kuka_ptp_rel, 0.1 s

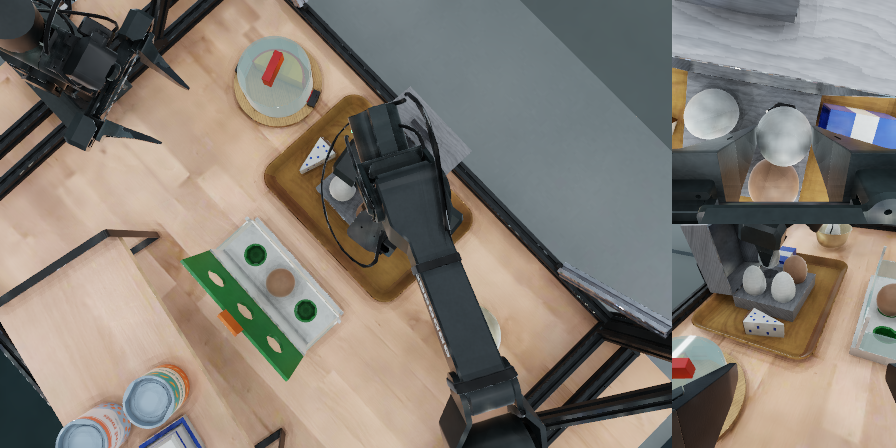R joints 21 13 18 -32 0 0, -78 -257 162, -32 82 -47, 93 36 0, 79. L joints -25 135 117 -64 10 -126, -248 34 69, -22 -3 -98, -16 99 0, 43. Camera -113 39 732, -4 -5 -100, -73 69 0

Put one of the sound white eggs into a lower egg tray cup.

R: GRIP(79.8)
L: PTP_REL {A1 0.48, A2 -0.44, A3 0.97, A4 -1.72, A5 0.70, A6 5.60}
L: GRIP(35.7)
